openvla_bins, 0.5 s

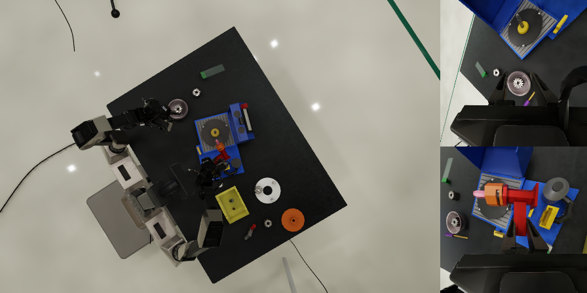R -19 68 1343, 35 -51 79, 54 79 28, 22. L -216 -136 1286, 70 4 72, -43 82 37, 50. Camera 1459, 0 -6 -100

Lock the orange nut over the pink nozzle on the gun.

123 146 128 88 166 165 0 111 116 131 93 129 66 129
